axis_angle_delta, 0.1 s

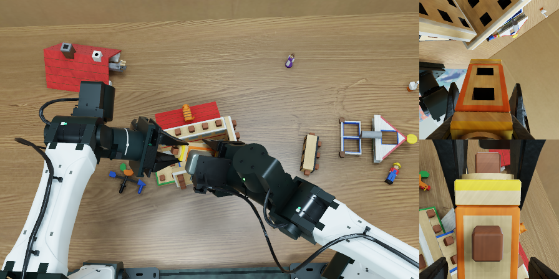R 249 38 216, 56 64 -52, 80 -26 54, 54. L 252 86 235, 3 -87 -50, 80 -28 53, 31. Camera 34 36 906, 34 -1 -94, -3 -100 0

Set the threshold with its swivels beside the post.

right position: 0.0 0.0 0.0; gripper: 5.4
left position: -0.6 -0.1 0.7; rotation: 0.70 -0.66 0.25 2.4; gripper: 0.0
